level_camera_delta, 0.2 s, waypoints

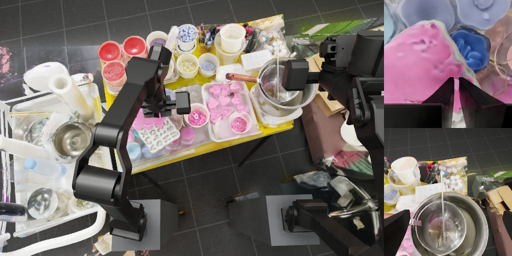R 280 529 321, -3 65 76, 100 0 4, 86. L -102 734 272, 0 100 -3, 100 0 8, 3. Camera 820, -1 95 30, 100 1 0

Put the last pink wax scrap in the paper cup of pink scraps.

R500500500500500500500 L500495500499500500497
